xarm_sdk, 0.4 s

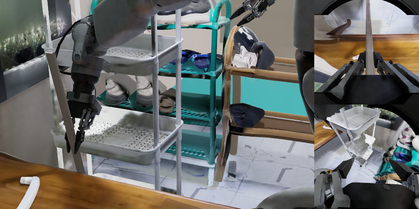R 292 -450 361, 74 30 -60, 38 -92 1, 98. L 596 188 156, 5 42 -90, -99 13 0, 20. Camera 72 1229 736, 26 -89 -37, -96 -28 0
right.set_servo_cartesian([292.5, -450.5, 361.4, 179.2, -53.1, 23.0])
right.set_gripper_position(850)
left.set_servo_cartesian([596.1, 187.8, 155.8, 179.8, 25.3, -97.3])
left.set_gripper_position(173)

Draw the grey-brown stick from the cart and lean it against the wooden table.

left.set_servo_cartesian([597.4, 194.8, 149.4, 180.0, 24.8, -97.0])
left.set_gripper_position(126)
